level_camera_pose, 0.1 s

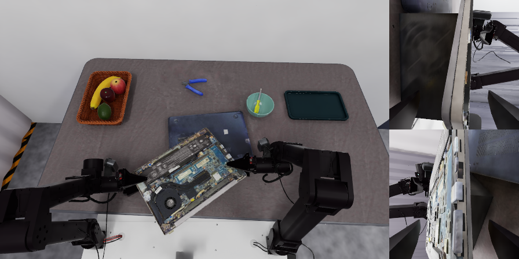R 124 755 272, -98 20 5, 21 97 14, 70. L -181 763 216, 99 13 10, 13 -99 2, 69. Camera 849, -1 87 49, 100 1 0
R531689318402520505521597514070 L455691304599513510513401502069

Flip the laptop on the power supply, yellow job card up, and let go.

R530689318402520505520597512071 L455688301600505506505400504070
